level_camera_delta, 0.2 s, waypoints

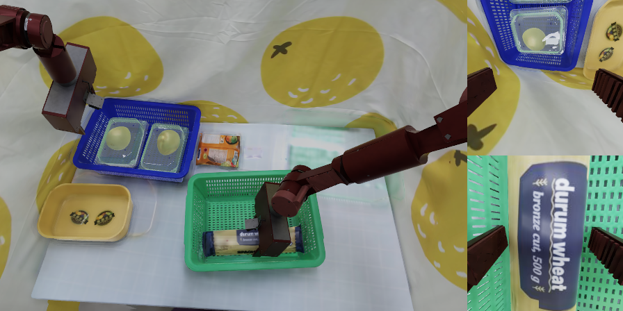R 62 853 249, -27 95 -15, -5 14 99, 80. L -359 592 480, -21 95 24, -12 21 -97, 92. Camera 890, 0 86 52, 100 0 0

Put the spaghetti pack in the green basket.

R502501499500501499499 L500500500500500500499
